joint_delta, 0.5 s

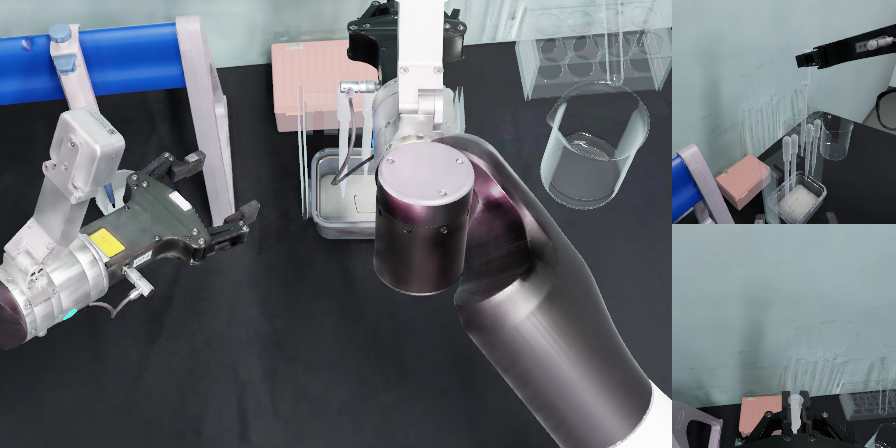R joints 52 8 -35 -94 64 48 -68, 636 -65 357, 94 -3 -34, -4 -100 -1, 8. L joints -51 56 56 -105 -65 25 -9, 529 92 251, 63 -68 -37, -74 -68 0, 59. Camera 85 10 1064, 45 -2 -89, -4 -100 0

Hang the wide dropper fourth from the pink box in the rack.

R432530460509434419564496 L500500500500500500500501
